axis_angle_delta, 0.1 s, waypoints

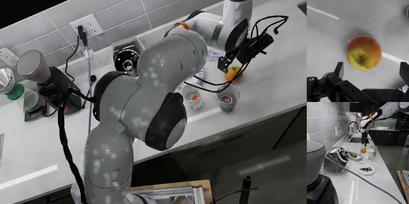R 527 -454 102, -1 0 -100, -56 83 0, 88. Camera -46 -298 925, 48 20 -85, -5 -97 -26

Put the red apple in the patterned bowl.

position: 0.0 0.0 -2.0; rotation: 0.16 -0.96 0.23 0.3
